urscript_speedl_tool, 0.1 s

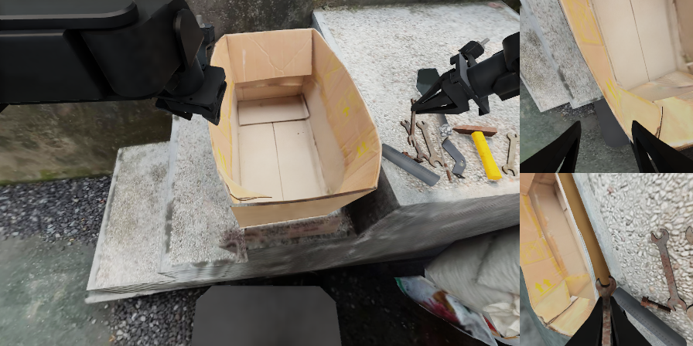R 322 339 351, -50 84 22, 80 54 -26, 7. L -102 304 295, 5 98 18, 97 -1 -24, 50. Base. Camera 437, 0 86 50, 100 0 0

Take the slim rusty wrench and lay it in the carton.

speedl(in_tool([-0.069, -0.198, 0.089, 0.62, 0.10, 0.24]), a=5) # right
rq_move(255) # right
speedl(in_tool([0.052, 0.174, -0.006, -0.53, -0.10, 0.17]), a=5) # left
rq_move(128) # left
set_base([0.000, 0.000, 0.00])
